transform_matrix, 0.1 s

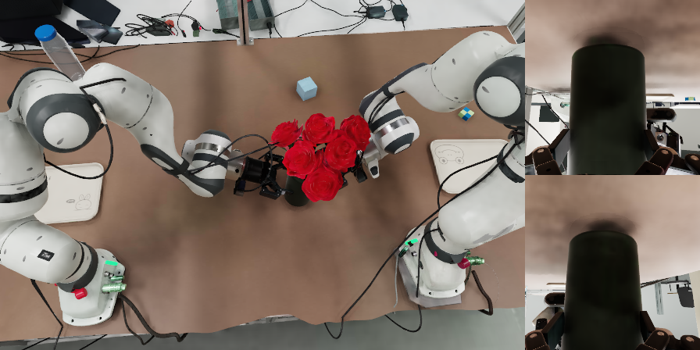R 224 -164 114, -27 89 -36, -96 -29 0, 82. L 221 -110 118, -19 -93 -33, 98 -19 -2, 82. Camera -224 12 1085, 44 -2 -90, -7 -100 -1
right matrix: 0.108 -0.956 -0.273 0.224 -0.345 -0.294 0.892 -0.164 -0.932 -0.002 -0.361 0.114; gripper: 0.082
left matrix: 0.046 0.981 -0.190 0.221 0.325 -0.195 -0.926 -0.110 -0.945 -0.019 -0.328 0.118; gripper: 0.082

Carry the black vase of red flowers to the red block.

right matrix: 0.097 -0.953 -0.286 0.227 -0.286 -0.302 0.909 -0.153 -0.953 -0.007 -0.302 0.121; gripper: 0.062
left matrix: 0.061 0.979 -0.195 0.226 0.291 -0.204 -0.935 -0.125 -0.955 0.000 -0.297 0.119; gripper: 0.062
